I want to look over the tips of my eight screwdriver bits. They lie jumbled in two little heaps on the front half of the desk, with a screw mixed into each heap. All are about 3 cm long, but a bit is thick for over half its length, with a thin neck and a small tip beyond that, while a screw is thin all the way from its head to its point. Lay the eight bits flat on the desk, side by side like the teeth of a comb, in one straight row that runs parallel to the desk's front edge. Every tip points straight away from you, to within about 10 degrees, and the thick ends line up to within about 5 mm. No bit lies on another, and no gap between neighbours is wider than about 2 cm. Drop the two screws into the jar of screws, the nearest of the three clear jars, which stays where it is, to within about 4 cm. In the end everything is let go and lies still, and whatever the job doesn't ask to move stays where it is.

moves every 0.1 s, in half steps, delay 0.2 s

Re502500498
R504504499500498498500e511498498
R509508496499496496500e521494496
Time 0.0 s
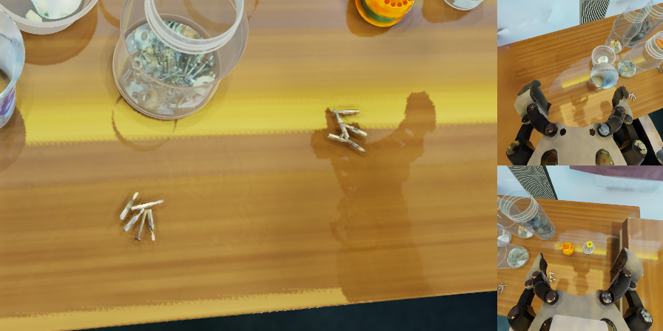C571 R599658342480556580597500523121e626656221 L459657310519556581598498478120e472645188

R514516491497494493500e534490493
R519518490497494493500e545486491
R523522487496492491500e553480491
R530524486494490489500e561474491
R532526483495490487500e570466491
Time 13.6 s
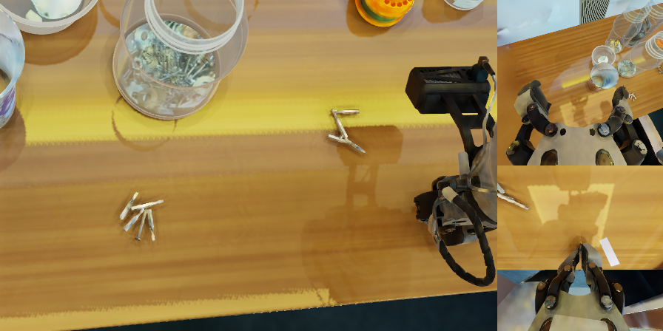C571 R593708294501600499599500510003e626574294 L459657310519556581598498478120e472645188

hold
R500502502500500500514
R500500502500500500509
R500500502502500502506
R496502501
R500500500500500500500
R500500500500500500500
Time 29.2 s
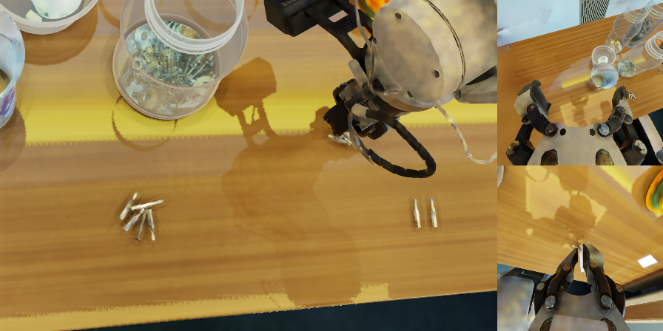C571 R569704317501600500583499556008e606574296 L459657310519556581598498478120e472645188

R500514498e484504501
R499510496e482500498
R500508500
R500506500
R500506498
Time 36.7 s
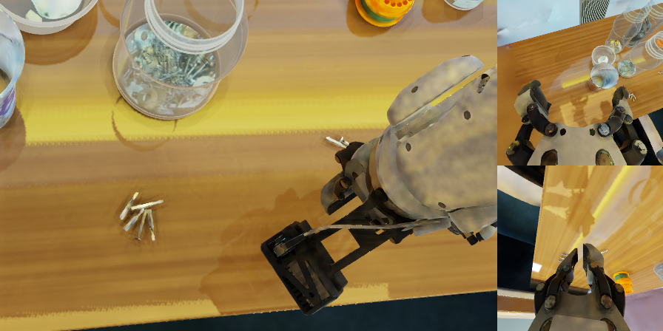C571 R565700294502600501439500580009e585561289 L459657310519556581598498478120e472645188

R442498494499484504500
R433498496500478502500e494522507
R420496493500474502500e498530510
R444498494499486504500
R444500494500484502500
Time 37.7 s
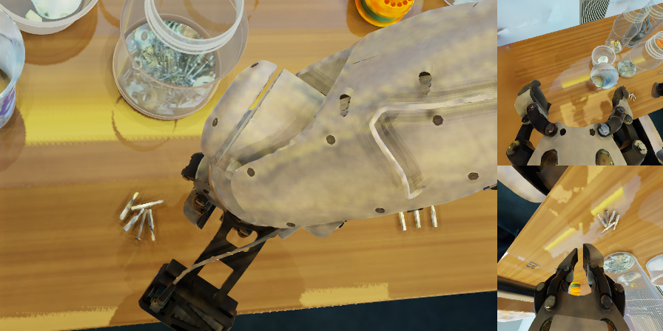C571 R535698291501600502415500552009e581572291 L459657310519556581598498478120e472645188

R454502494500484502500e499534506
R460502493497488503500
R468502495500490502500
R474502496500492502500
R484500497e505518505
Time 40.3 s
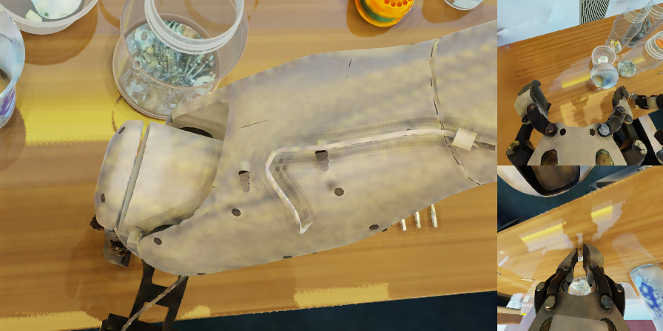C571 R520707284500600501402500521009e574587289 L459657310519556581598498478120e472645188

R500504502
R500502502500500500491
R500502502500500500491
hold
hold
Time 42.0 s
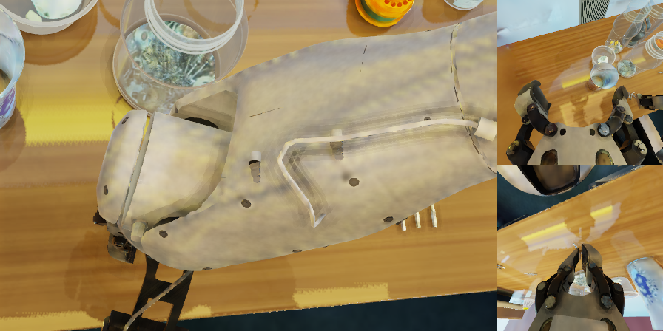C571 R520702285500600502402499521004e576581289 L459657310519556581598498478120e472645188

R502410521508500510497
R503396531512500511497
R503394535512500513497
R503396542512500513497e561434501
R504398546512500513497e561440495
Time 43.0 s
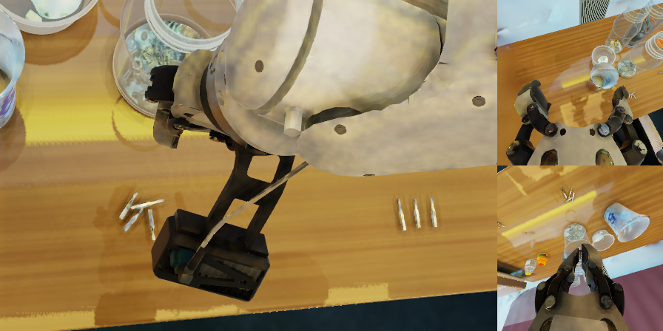C571 R522660303483597516404480519004e597554289 L459657310519556581598498478120e472645188

R508484541505502503497e497474485
R508498537506500501497
R506508536503500503497
R508510539503502505497
R505508532
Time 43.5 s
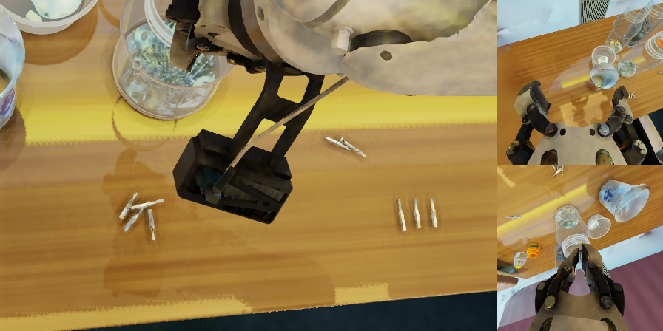C571 R523656315478595521405474518004e601551288 L459657310519556581598498478120e472645188

R505506526502500502497e494498499
R504504521e493494496
R504504517
R503506515502502500497
R501508513502500502497
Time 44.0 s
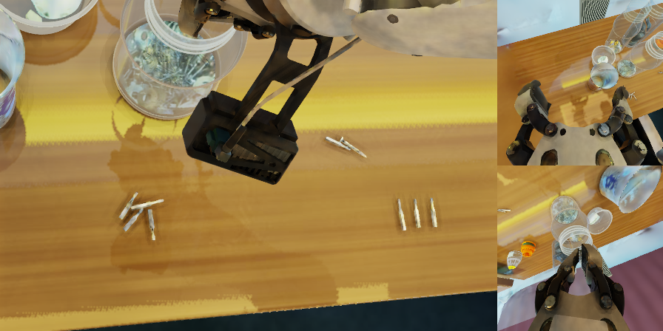C571 R524657321475594522406471518004e601552288 L459657310519556581598498478120e472645188

R503508513
R504506511
R501504506
R500504502
R502502500502500500517
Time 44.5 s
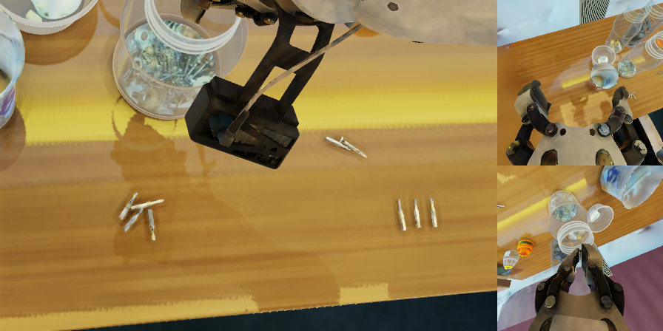C571 R525659324474594523406470517004e602553289 L459657310519556581598498478120e472645188

R502502500502500500517
R502502500500500500512
hold
hold
hold
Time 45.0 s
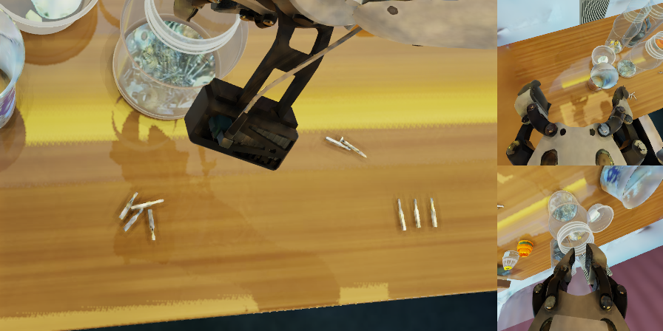C571 R525659324474594524406470517019e602553289 L459657310519556581598498478120e472645188

hold
hold
hold
hold
hold
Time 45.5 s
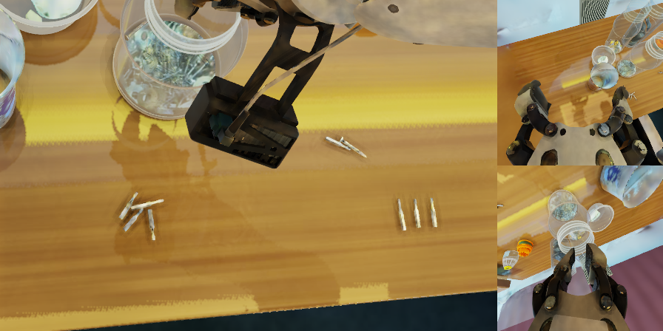C571 R525659324474594524406470517019e602553289 L459657310519556581598498478120e472645188

R497498485498502500489
R494496470497504497489
R487496446493506494493
R482498433491508494500
R481498428491506494500
R482508431491506494500
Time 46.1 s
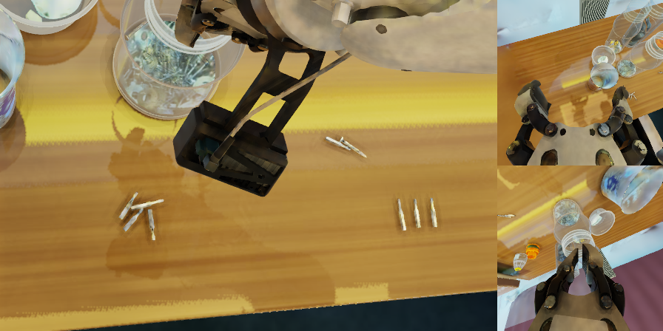C571 R524659318478595522407473523006e600552288 L459657310519556581598498478120e472645188

R482520431491508494500
R483528429489508494500
R489518455493502494500
R492532470495502495500
R492552470493508494500
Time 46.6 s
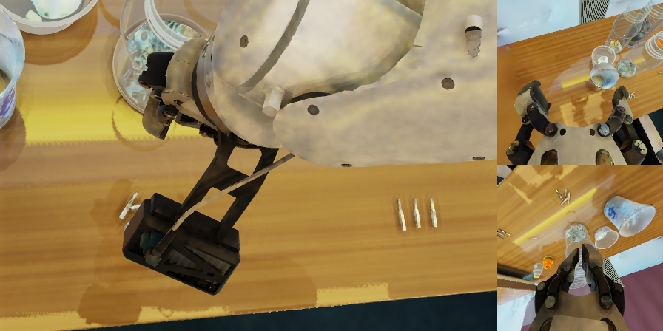C571 R520663301485598515407480532006e592553287 L459657310519556581598498478120e472645188

R492566461490510492500
R497540477493506494500
R498544489495506495500e496552520
R498560498493508494500e494572525
R496570489489510494500
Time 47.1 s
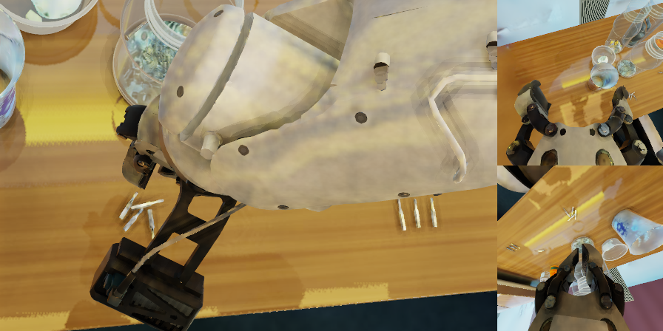C571 R519674296491599511409487539005e585560288 L459657310519556581598498478120e472645188

R497546493493506494500
R498540498495504497500
R500540502495506497500e492542507
R502540500495506495500
R498532500495504497500
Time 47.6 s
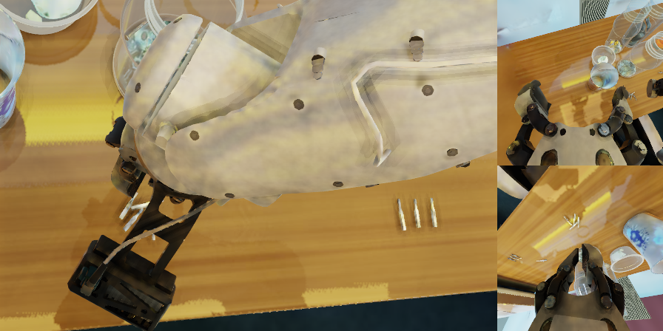C571 R519687295496600506411493545005e582572291 L459657310519556581598498478120e472645188

R500524500
R500520500498502498500
R498512500
R498510500498502498500
R500512500
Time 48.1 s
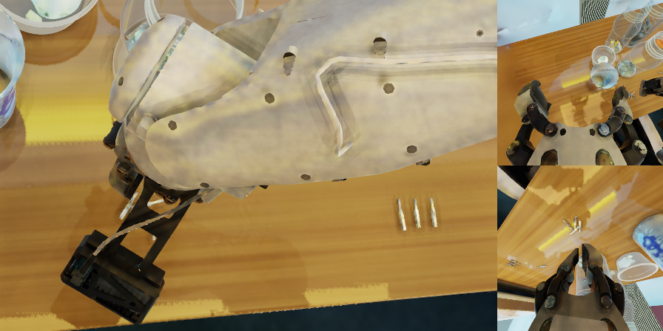C571 R519694296498600503412497548005e581579291 L459657310519556581598498478120e472645188

R500514500498502498500
R500514500
R498512500
R498506498
hold
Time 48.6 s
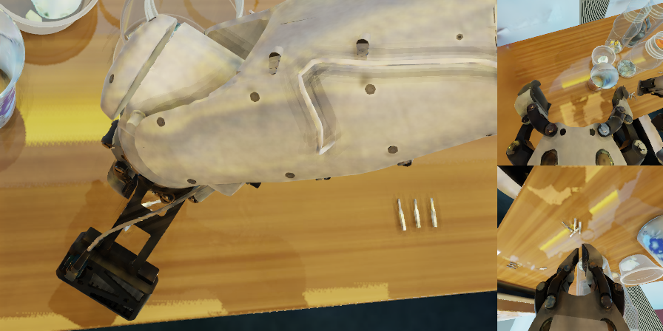C571 R519697297500600502413499549005e579582291 L459657310519556581598498478120e472645188

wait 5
R498508498498500500500
R497516495
R497522495
R495524495
R497524495
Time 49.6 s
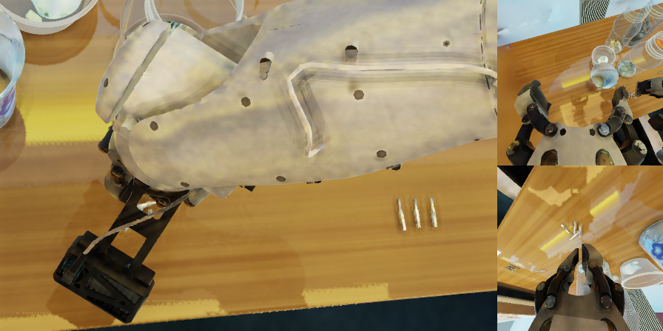C571 R519699296500600501413499549005e578584291 L459657310519556581598498478120e472645188

R497526495
R498526498500502500500
R500526500e485512493
R500520500e487506493
R502512502
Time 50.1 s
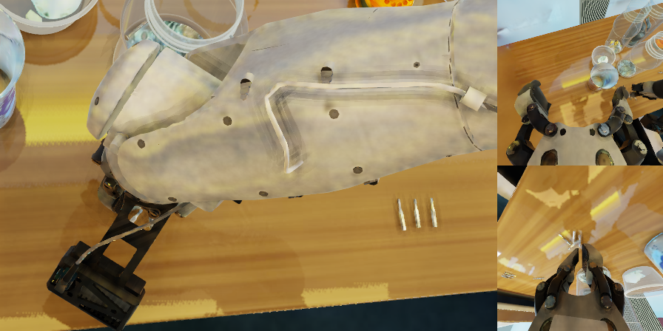C571 R518705295500600501413499550005e577588290 L459657310519556581598498478120e472645188

R500508500
R500508500
R500506500
R500504502
R500502502500500500495
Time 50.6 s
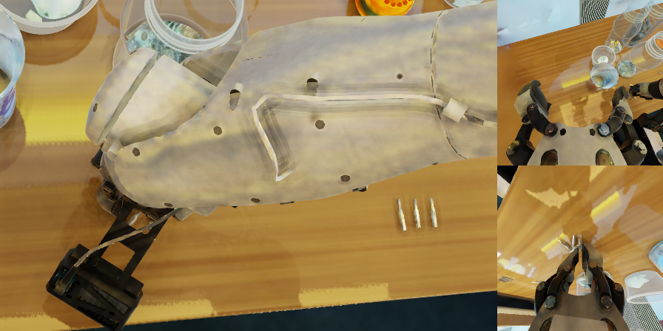C571 R518708295500600501413499550005e575590289 L459657310519556581598498478120e472645188

R500502500500500500495
R500500500
hold
R500494500
R500488500
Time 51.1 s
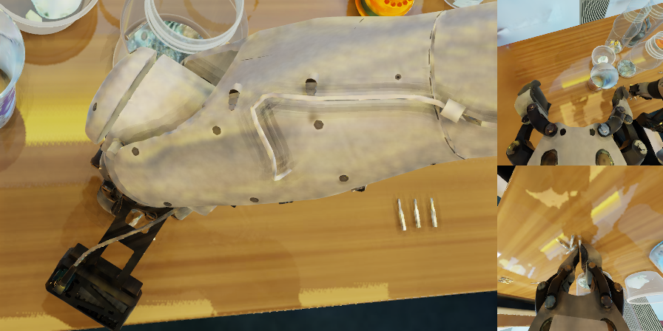C571 R518708295500600501413499550003e575590289 L459657310519556581598498478120e472645188

R500470500
R500456502
R499470504
R499488504
hold
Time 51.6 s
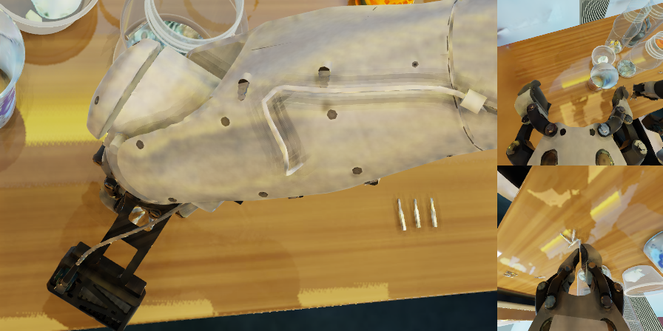C571 R518703295500600501413500550003e576586290 L459657310519556581598498478120e472645188

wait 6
R514498501500496500498
R528494502500492500498
R550492505500486500498
R566492506500480500498
R570492507500482498498
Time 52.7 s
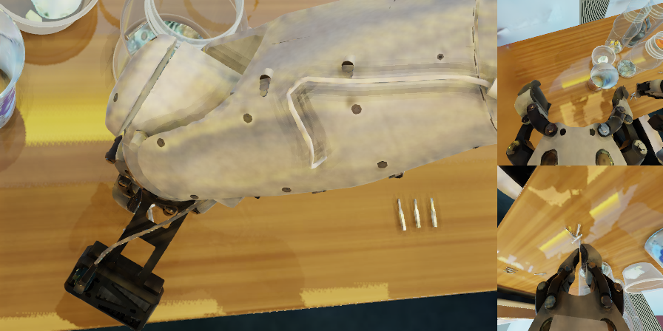C571 R522701295500600501411499546003e579583291 L459657310519556581598498478120e472645188

R571494505500482498498
R572496506500480500498
R578498507500480500498
R548498504500490500498
R548500504500490498498
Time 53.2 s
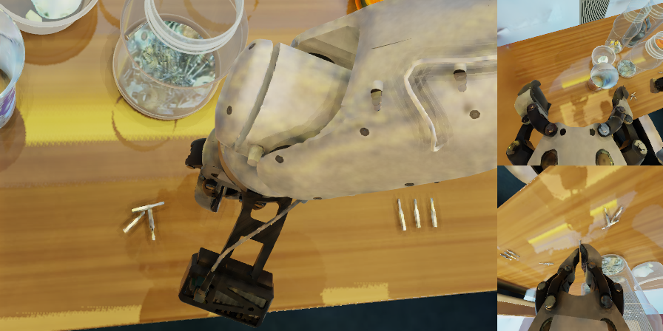C571 R539700296499600501404499529003e590576294 L459657310519556581598498478120e472645188

R560500505500482500498
R578500507500480498498
R549500502500488498498e509476496
R547500502500488500498e507476495
R562502505500482500498
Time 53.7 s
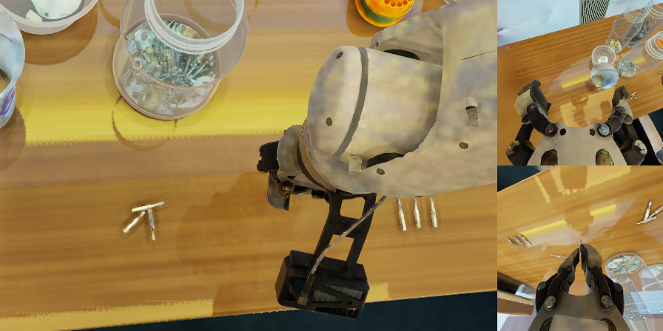C571 R554699297499600501401499515003e599571295 L459657310519556581598498478120e472645188

R576502506500482498498
R549502502500490498498
R540502503498492498498
R540504503500488500498
R542504503500490500498
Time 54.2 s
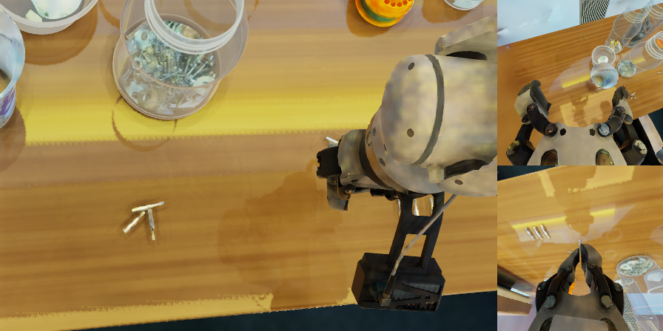C571 R566700298499600501400499502003e603566294 L459657310519556581598498478120e472645188

R535502499498492500498
R528502502500494498498
R522502503500494498498
R512502501
R512502501
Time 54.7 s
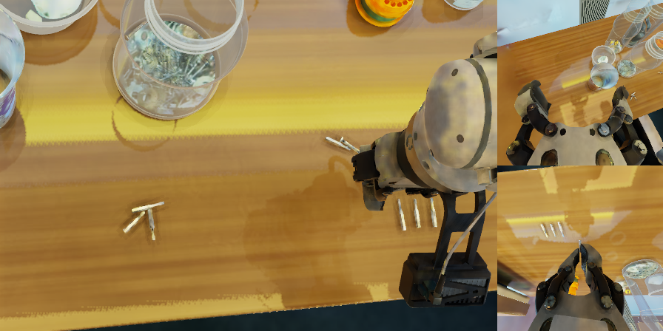C571 R574700298499600501400499494002e606565294 L459657310519556581598498478120e472645188

R514502501500498500498
R518502502500496500498
R516502501
R514502501500496500498
R508502500
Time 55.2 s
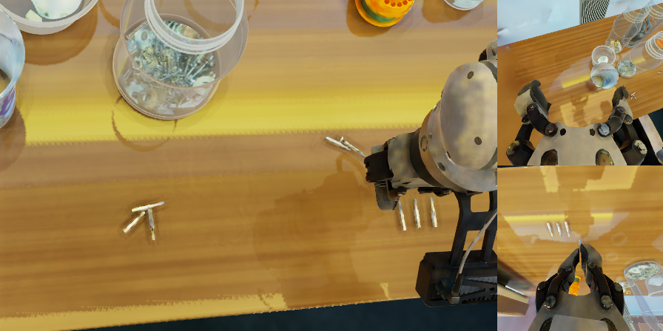C571 R577700298499600501400499491002e607564294 L459657310519556581598498478120e472645188

R504500499
hold
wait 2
R504508491
R506514483
R507520479
